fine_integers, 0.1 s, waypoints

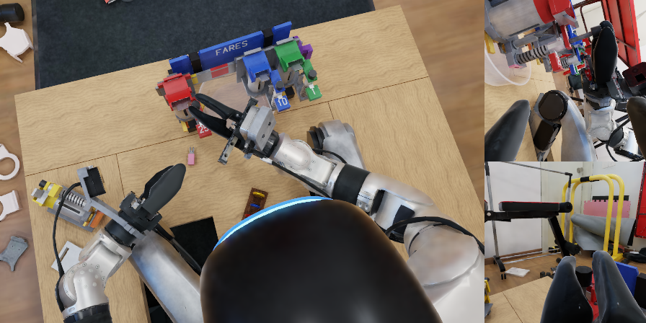R 337 14 409, 73 63 24, 65 -76 2, 12. L 266 91 363, 48 -88 -2, -32 -19 93, 83. Camera 118 34 942, 21 -9 -97, -38 -92 0
33681,1394,40854,-15472,-5915,-19987,1227,26590,9072,36251,16279,945,6851,8332

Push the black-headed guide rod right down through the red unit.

33609,1265,39458,-15539,-5985,-20079,0,26583,9070,36248,16344,892,6856,8460
